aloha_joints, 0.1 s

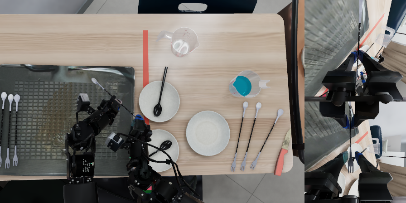R joints 8 2 -60 70 -42 -15 -47, 296 31 83, 83 8 -55, 54 -36 76, 17. L joints -11 -3 -5 68 -60 24 46, 349 92 68, 53 -44 -73, 61 -40 69, 4. Camera 295 11 857, 7 -4 -100, 1 -100 4
[-0.190, -0.047, -0.080, 1.193, -1.055, 0.415, 0.809, 0.04, 0.139, 0.033, -1.039, 1.222, -0.727, -0.261, -0.825, 0.19]

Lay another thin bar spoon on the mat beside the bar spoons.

[-0.191, -0.047, -0.080, 1.190, -1.055, 0.415, 0.810, 0.00, 0.085, 0.070, -1.024, 1.406, -0.719, -0.209, -0.937, 0.18]
